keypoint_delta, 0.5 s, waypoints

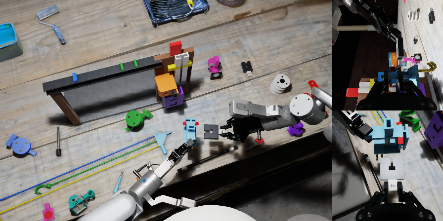R 182 899 309, -69 72 3, 6 1 100, 16. L 69 890 263, 71 -1 70, 0 100 2, 16. Camera 1067, 0 92 39, 100 0 0

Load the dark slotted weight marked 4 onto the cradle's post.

R487491492499500518497500486 L500500500500484499500516500
